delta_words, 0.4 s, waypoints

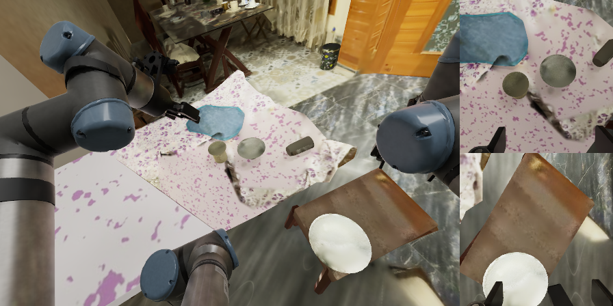R 349 460 255, 11 99 -4, 80 -11 -59, 87. L -199 326 434, 21 87 45, 91 0 -42, 87. Camera 785, -15 75 64, 98 20 0

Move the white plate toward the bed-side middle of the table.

R left 132 down 175 away 42 tipnear 26 cw 15 tipright 15
